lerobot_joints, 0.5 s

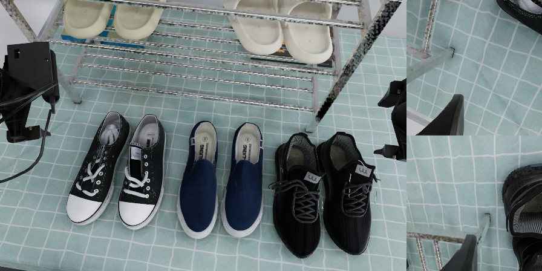R joints 3 99 -91 -1 68 98, 405 -280 196, 29 3 -96, -96 5 -29, 90. L joints 15 88 -84 -7 72 91, 347 381 215, 33 1 -95, -91 -29 -31, 99. Camera 83 28 690, 46 6 -89, 14 -99 0
{"right_j1.pos": 3.0, "right_j2.pos": 99.4, "right_j3.pos": -91.1, "right_j4.pos": -1.4, "right_j5.pos": 68.3, "right_j6.pos": 97.7, "right_grip.pos": 90, "left_j1.pos": 15.5, "left_j2.pos": 87.9, "left_j3.pos": -83.8, "left_j4.pos": -6.6, "left_j5.pos": 71.5, "left_j6.pos": 91.3, "left_grip.pos": 100}

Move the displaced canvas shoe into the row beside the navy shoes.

{"done": true}
